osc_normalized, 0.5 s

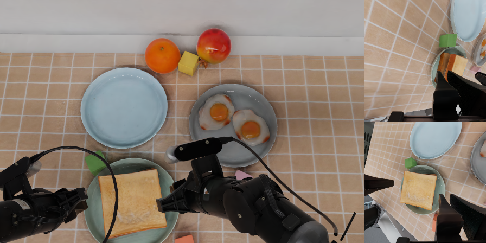R 271 -2 77, 21 44 -87, 39 -86 -34, 18. L 233 185 73, 26 -34 -90, 40 -81 42, 18. Camera 157 -13 757, 34 2 -94, 5 -100 -1

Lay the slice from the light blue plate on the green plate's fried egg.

[0.018, -0.061, 0.193, -0.001, 0.003, -0.001, -1.00, -0.022, 0.060, 0.189, 0.001, 0.008, -0.006, -1.00]
